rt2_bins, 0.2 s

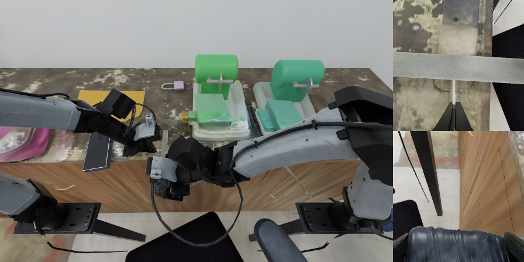R 95 113 30, 3 75 -66, 100 4 8, 77. L 208 157 25, 1 -58 -81, -99 -11 7, 1. Camera -80 6 535, 58 0 -81, 0 -100 0

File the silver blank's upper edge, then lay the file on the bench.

0 145 128 128 129 128 128 98 128 128 128 128 128 128 255
